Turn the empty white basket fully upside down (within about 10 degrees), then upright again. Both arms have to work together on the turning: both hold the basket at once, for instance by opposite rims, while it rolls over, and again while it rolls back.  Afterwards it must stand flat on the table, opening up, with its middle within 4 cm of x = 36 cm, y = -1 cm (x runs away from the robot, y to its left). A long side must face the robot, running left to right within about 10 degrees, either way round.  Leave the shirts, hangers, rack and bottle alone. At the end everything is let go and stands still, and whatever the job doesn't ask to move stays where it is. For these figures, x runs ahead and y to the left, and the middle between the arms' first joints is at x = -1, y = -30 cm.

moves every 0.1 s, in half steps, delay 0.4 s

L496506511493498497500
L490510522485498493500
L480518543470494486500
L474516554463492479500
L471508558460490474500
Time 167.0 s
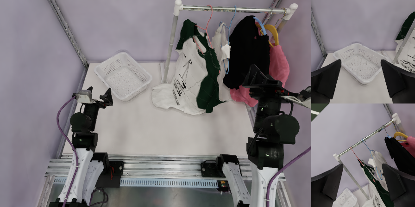C558 R587604346525459588583556502088 L435654370511474596599496487088

L471514556458490472500
L470520553457490472500
L470522551457490472500
L470524549457490472500
L473526546457490470500
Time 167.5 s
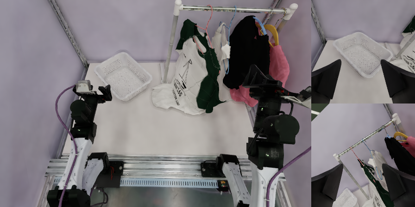C558 R587604346525459588583556502088 L431660380506495600599486494088

L478522543459490470500
L480522543459492470500
L482528543457492470480
L482530543457492470480
L484534542455492469486
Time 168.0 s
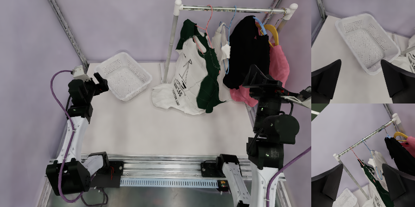C558 R587604346525459588583556502088 L423669391498526597596472509088

L486534540455492469500
L489538539455492469500
L491542537455490467500
L493548535455490467500
L495550536455490467500
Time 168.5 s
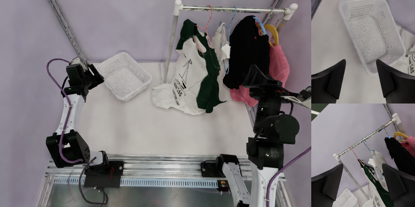C558 R587604346525459588583556502088 L418677402497553585589463526069

L498552530457490470500
L501548525460490472500
L506536513468492476500
L507526507473492479500
L507518503479494482500
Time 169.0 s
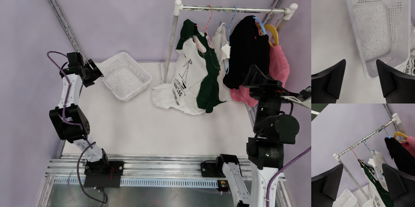C558 R587604346525459588583556502088 L414688413502575566581460543069

L507512505485494483500
L505510505486496485500
L506504503490496488500
L505500505492496488500
L506500503494496489500
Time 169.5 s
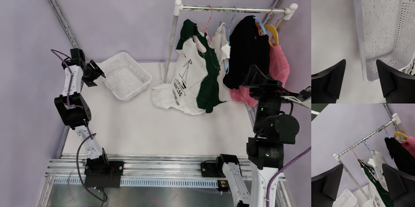C558 R587604346525459588583556502088 L413697417508586551575462554069

L505502505494496489500
L505504507494496489500
L503498505496496491500
L504492503498496491500
L504486501499498494500
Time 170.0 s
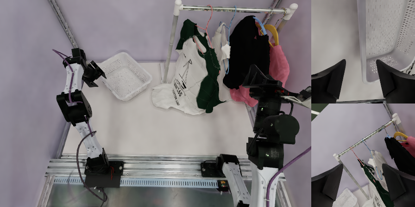C558 R587604346525459588583556502088 L414701418510589545573463558069

L504484503501498494500
L504486503501498494500
L504490503501498494500
L502490502501498494500
L502494502
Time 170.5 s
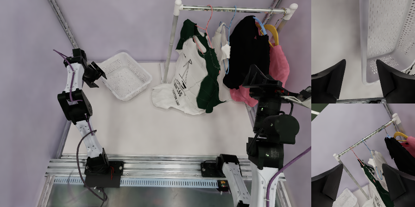C558 R587604346525459588583556502088 L414702418511590542572463559069

hold
hold
hold
hold
hold
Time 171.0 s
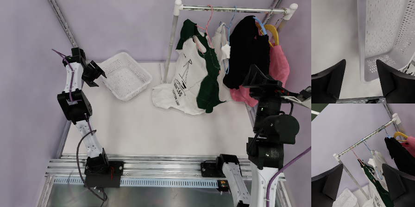C558 R587604346525459588583556502088 L414701419513589543570461560069

L499524514
L499544526
L499544528
L502548533
L502538531
L502532533506500503500
L503532529
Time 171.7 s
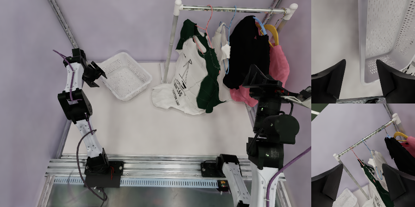C558 R587604346525459588583556502088 L414703419514590542569461560069

L503528525
L506522523506500503480
L507516520506502503480
L508514520506502503485
L509520518
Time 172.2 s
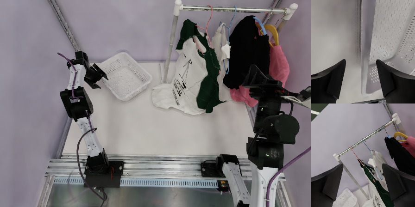C558 R587604346525459588583556502088 L413712424514590541569461562069

L511524516
L512520514
L512512512
L512506510
L513504508
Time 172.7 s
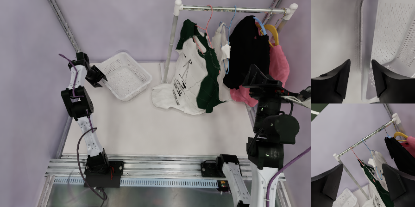C558 R587604346525459588583556502088 L413715426514590542568461562049

L513506507
L513506507
L511506504
L506506501
L500506498
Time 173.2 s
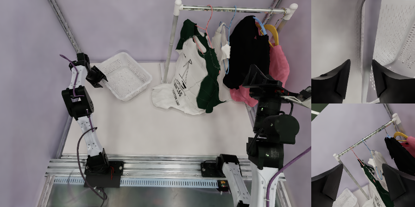C558 R587604346525459588583556502088 L412716427514590542568461562049

L494504497
L494504497
L494504497
L496500497
hold
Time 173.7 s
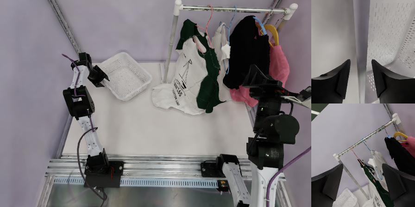C558 R587604346525459588583556502088 L415717428514589543570460560049

hold
hold
L498498500500500500460
L498498500500500500460
L498498500500500500464
L496500497500498502485
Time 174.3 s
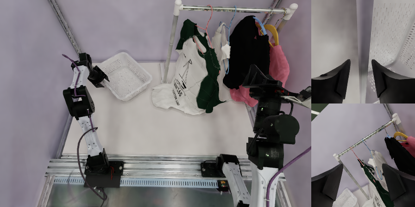C558 R587604346525459588583556502088 L414717428513589543570461560049

L496500497500498502486
L496500497500498502486
L498498491
L497496483500496500490
L496494467498492500490
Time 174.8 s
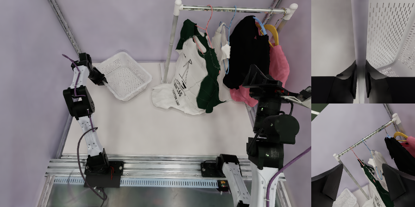C558 R587604346525459588583556502088 L415717428514589543570460560015

L497490453498488500490
L496488432496484499490
L495486418496480499490
L493484409498476500490
L491482407500474500490
L491482409502472500490
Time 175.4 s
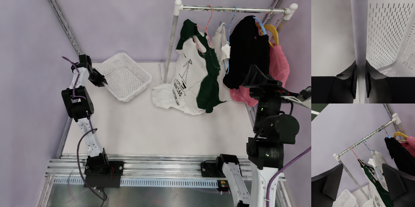C558 R587604346525459588583556502088 L415717424512589545568460562015

L494482413504472499490
L495480440504478499490
L499480441506476499490
L501480439506476499490
L502480437508476500490
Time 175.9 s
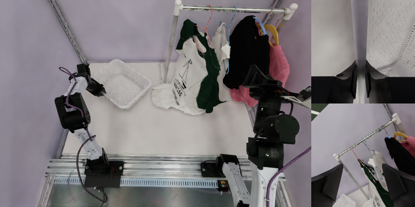C558 R587604346525459588583556502088 L415717405505590542559463572015

L505482430506476499490
L509484432508474500490
L511484431508472500490
L516486428508472500490
L519486430508472500490
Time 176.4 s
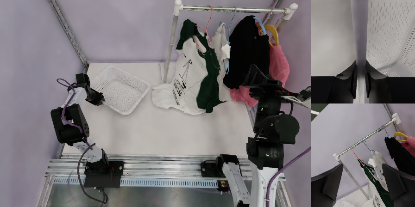C558 R587604346525459588583556502088 L416717390499591542549464580015

L522488435508474500490
L520486457506482499490
L521488465506486499490
L519488473506486499490
L519488473506486499490
